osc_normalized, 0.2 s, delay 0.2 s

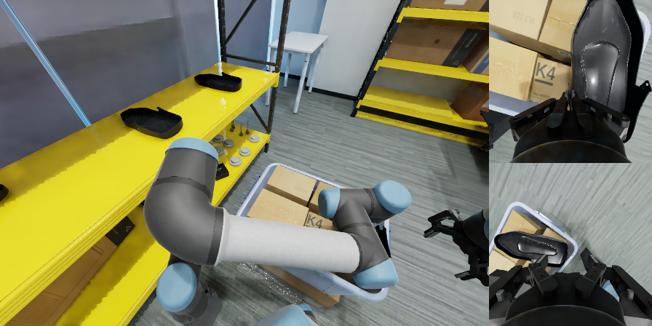R 363 -341 12, 1 1 -100, -81 -59 -1, 85. L 427 -163 -166, 15 6 -99, 31 -95 -1, 5. Camera -18 5 487, 62 34 -71, 49 -87 1

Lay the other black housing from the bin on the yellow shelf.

[0.000, 0.000, 0.000, 0.000, 0.000, 0.000, -1.00, 0.000, 0.000, 0.000, 0.000, 0.000, 0.000, 0.99]
